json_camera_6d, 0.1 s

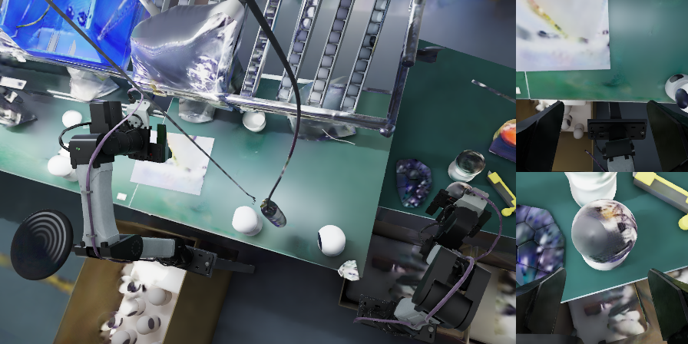R 600 108 1041, 58 -55 60, 81 47 -36, 87. L -293 -61 981, 32 -17 93, 94 18 -29, 87. Camera 1259, -23 -30 -92
{"right": {"position": [0.600, 0.108, 1.041], "rotation": [0.085, -0.697, -0.712, 0.809, 0.466, -0.359], "gripper": 0.087}, "left": {"position": [-0.293, -0.061, 0.981], "rotation": [0.117, -0.969, -0.219, 0.941, 0.179, -0.288], "gripper": 0.087}}

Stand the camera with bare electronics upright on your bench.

{"right": {"position": [0.612, 0.095, 1.055], "rotation": [0.051, -0.669, -0.742, 0.813, 0.460, -0.358], "gripper": 0.087}, "left": {"position": [-0.293, -0.061, 0.981], "rotation": [0.117, -0.969, -0.219, 0.941, 0.179, -0.288], "gripper": 0.087}}
